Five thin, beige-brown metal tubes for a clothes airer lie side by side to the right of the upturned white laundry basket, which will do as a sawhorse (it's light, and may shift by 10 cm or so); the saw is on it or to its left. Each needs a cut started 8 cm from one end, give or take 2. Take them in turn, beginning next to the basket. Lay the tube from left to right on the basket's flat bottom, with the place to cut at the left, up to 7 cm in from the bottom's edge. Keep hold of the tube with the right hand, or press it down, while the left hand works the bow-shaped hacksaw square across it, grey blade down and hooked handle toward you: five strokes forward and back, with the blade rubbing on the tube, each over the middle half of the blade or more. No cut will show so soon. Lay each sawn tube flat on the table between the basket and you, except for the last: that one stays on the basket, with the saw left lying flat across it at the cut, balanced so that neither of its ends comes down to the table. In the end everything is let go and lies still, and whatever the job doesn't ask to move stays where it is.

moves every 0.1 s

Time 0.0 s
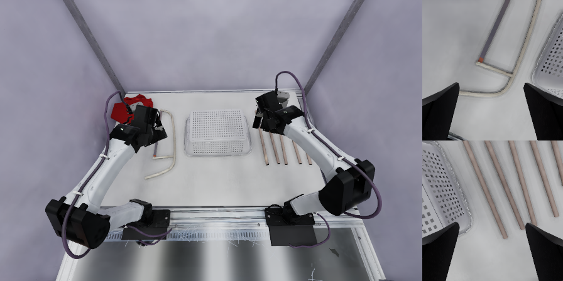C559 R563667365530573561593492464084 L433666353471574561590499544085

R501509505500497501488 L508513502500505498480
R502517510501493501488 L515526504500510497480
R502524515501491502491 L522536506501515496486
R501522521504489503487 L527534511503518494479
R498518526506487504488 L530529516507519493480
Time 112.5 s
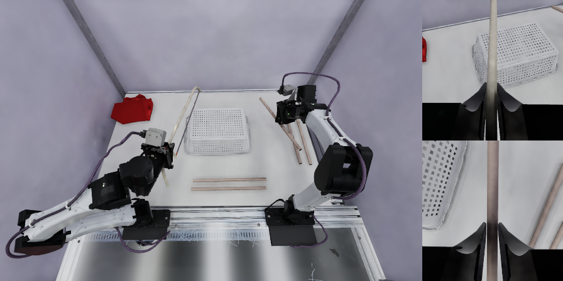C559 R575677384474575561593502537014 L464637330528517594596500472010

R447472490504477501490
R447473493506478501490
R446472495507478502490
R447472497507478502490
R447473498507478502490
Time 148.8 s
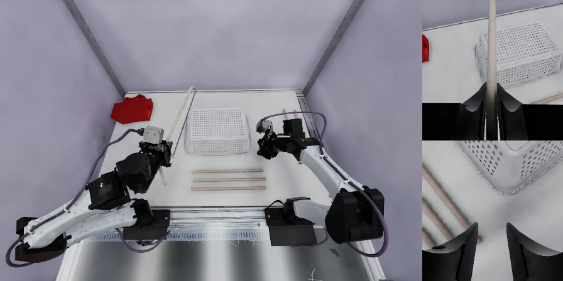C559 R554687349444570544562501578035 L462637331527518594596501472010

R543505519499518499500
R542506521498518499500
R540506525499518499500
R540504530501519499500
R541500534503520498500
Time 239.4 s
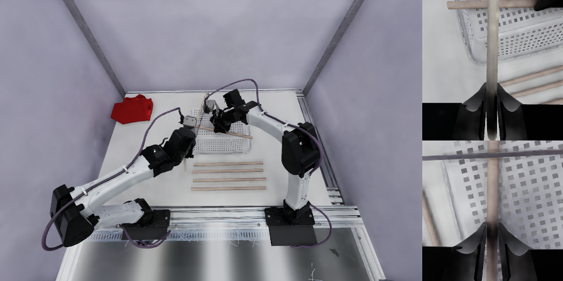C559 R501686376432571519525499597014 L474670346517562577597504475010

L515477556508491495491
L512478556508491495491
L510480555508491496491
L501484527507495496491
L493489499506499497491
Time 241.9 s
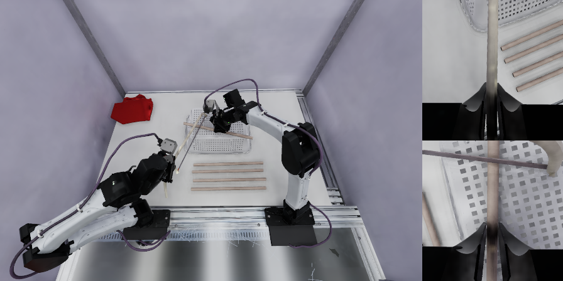C559 R501686376432571519526499597014 L460668322530559575592501462010

L495494502504497498491
L497495504504497498491
L499494506504497497491
L500494506504497497491
L500494506505497497491
L500494506505497497491
L499494506504497497491
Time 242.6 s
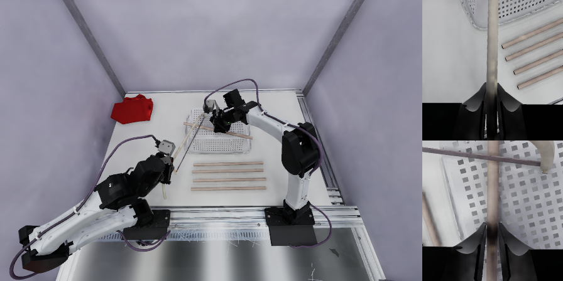C559 R501686376432571519526499597014 L459668321531558575592501461010

L500493507504497497491
L501493507504497498491
L501493506504498498491
L501494505503498498491
L501495504
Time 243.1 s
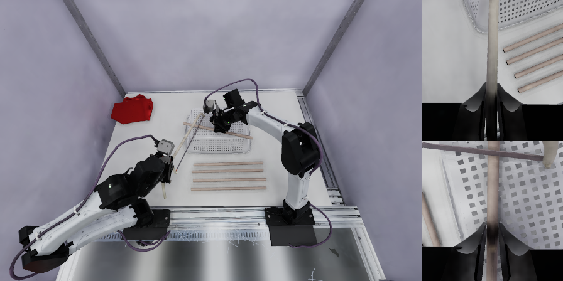C559 R501686376432571519526499597014 L459667322530556577593501463010

L501497502
hold
hold
hold
hold
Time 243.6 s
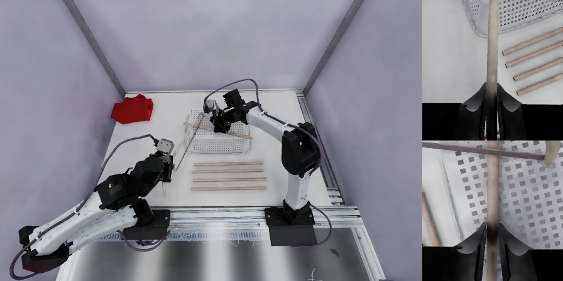C559 R501686376432571519526499597014 L459666323530555578593500464010

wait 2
L500501498
L500501498
L500501498
L500501498
L509499510500499500491
L518497522500497500491
L525495533501496500491
L529493540501495499491
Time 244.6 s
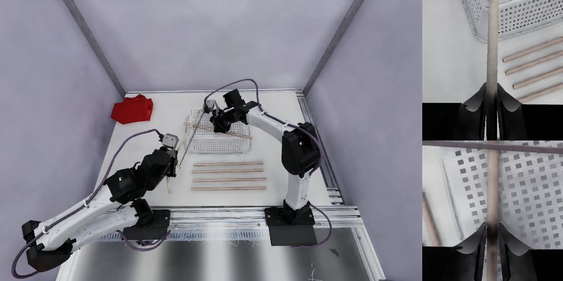C559 R501686376432571519526499597014 L463667329526556579595501468010

L528491542502495499491
L527489541502496498491
L526488542503496498491
L524488543503496498491
L522489543502496498491
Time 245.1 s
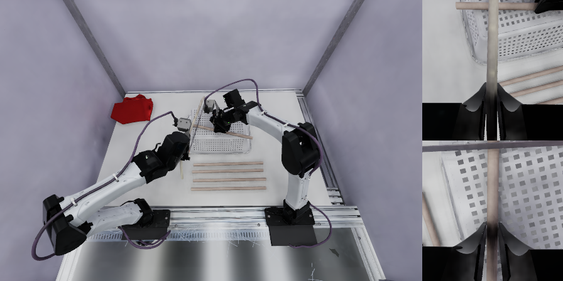C559 R501686376432571519526499597014 L472667345518557580597502477010

L520488545502496498491
L519489546502496499491
L518490545502496499491
L516490543502497499491
L514492541502497499491
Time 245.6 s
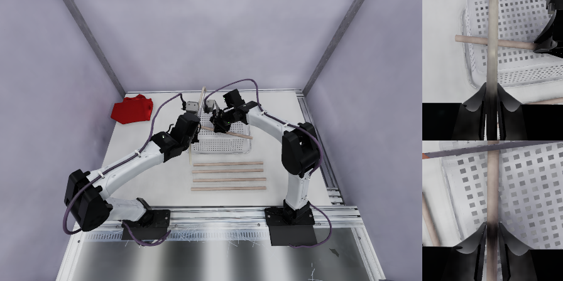C559 R501686376432571519526499596014 L478666362511556582599501486010

L506497513501501500491
L499502486500504500491
L494507464498507501491
L488509452498509502491
L487510446497510502491
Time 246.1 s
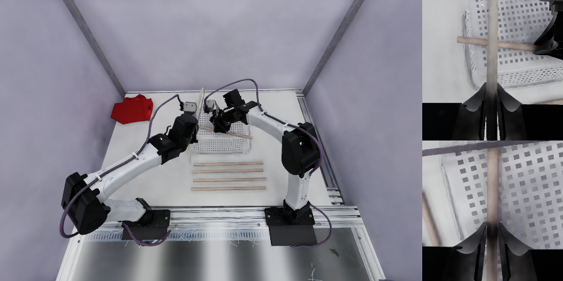C559 R501686376432571519526499596014 L476665359514553583599499484010

L487512446497510503491
L484512447497510503491
L482513449496510504491
L480514450496510504491
L478513451496509505491
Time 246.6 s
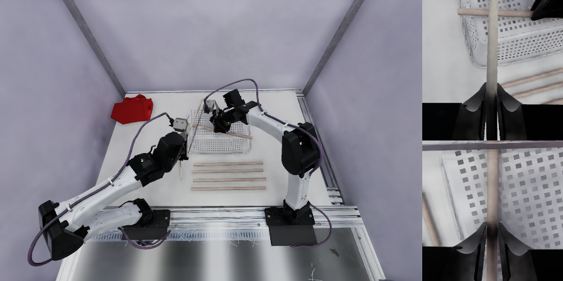C559 R501686376432571519526499596014 L470665342522552582597498475010

L477514451496510505491
L475513451496510505491
L472513453496509505491
L471512454496509506491
L477512466495507506491
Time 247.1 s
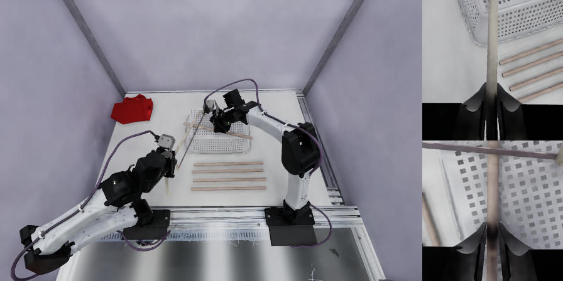C559 R501686376432571519526499596014 L461664325532551580594497465010

L494511491496502506491
L509508514497498506491
L522506529498496505491
L525503536498495504491
L525498539499494502491
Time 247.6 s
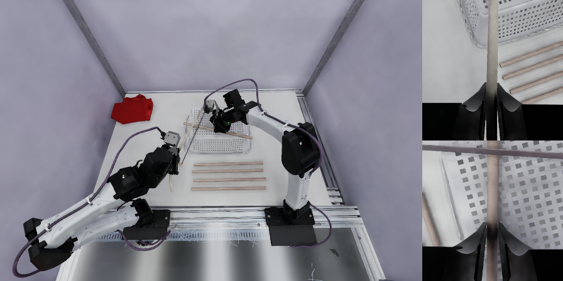C559 R501686376432571519526499596014 L465666331526554580595500469010

L524494539500495501491
L523492541501495500491
L522491542502495499491
L520492542502495499491
L519491543502495499491
